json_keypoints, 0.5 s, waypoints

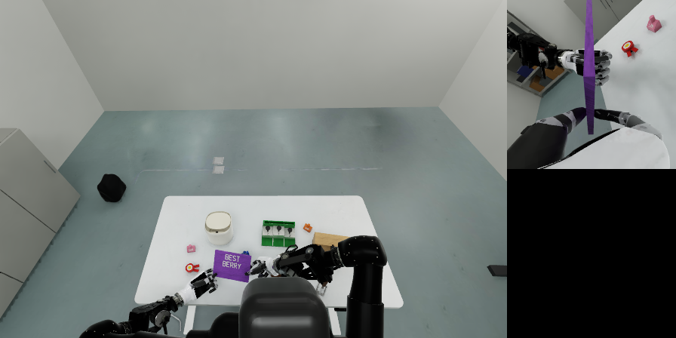R 288 75 135, -13 92 -37, 73 -16 -66, 6, tips -24 140 198, -32 166 213, -39 127 163, -60 130 156, -81 134 150. L 299 195 119, 29 -79 54, 73 -18 -65, 6, tips 29 120 188, 30 164 198, 37 127 148, 58 132 141, 79 136 135. Camera -72 22 1126, 69 1 -73, -2 -100 -3
{"right": {"points": [303.6, -35.2, 178.7, 278.1, 77.4, 143.1, 297.2, 73.2, 125.9], "thumb": [-24.4, 140.2, 197.8], "index": [-32.4, 166.2, 212.8], "middle": [-38.9, 127.5, 163.0], "ring": [-60.2, 130.2, 156.0], "little": [-81.5, 133.7, 150.1]}, "left": {"points": [263.4, 289.8, 53.9, 308.0, 193.2, 110.7, 289.1, 197.8, 127.6], "thumb": [28.7, 120.4, 188.5], "index": [30.3, 164.3, 197.6], "middle": [36.9, 126.9, 148.1], "ring": [58.4, 131.9, 141.4], "little": [79.5, 135.9, 134.8]}}

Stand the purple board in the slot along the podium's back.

{"right": {"points": [303.7, -35.8, 178.8, 281.3, 76.4, 141.2, 296.0, 73.1, 128.0], "thumb": [-24.5, 139.9, 198.0], "index": [-32.4, 166.6, 212.9]}, "left": {"points": [263.0, 289.7, 53.5, 313.9, 191.5, 104.8, 282.4, 199.2, 132.8], "thumb": [28.6, 117.8, 188.8], "index": [30.4, 171.7, 199.2]}}
